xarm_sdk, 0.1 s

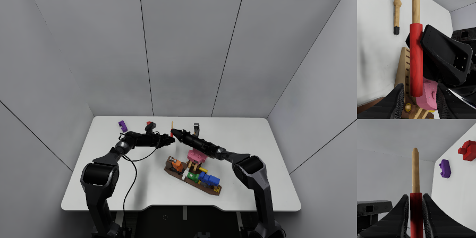R 468 65 170, 54 84 -6, 14 -16 -98, 12. L 411 81 167, 31 -80 -52, -14 -58 80, 32. Camera -101 59 970, 63 -2 -77, 0 -100 2
right.set_servo_cartesian([468.0, 64.9, 170.1, -93.3, -11.9, -31.8])
right.set_gripper_position(99)
left.set_servo_cartesian([411.0, 81.2, 167.2, 122.8, -17.1, 10.8])
left.set_gripper_position(271)

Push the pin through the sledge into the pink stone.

right.set_servo_cartesian([468.0, 64.9, 169.9, -93.3, -12.0, -31.8])
right.set_gripper_position(0)
left.set_servo_cartesian([415.8, 78.1, 163.0, 123.2, -17.4, 10.8])
left.set_gripper_position(266)
